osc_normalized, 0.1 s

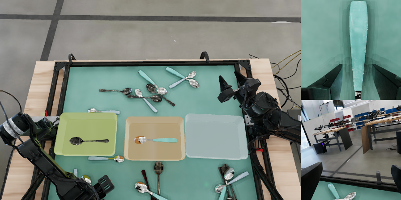R 188 -318 196, 90 43 1, 42 -87 -26, 80. L -268 224 23, -9 -7 -99, -60 80 0, 34. Camera -290 -16 1016, 42 2 -91, 0 -100 -2

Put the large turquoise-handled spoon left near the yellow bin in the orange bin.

[0.000, 0.000, 0.000, 0.000, 0.000, 0.000, -1.00, 0.000, 0.000, 0.000, 0.000, 0.000, 0.000, 0.23]
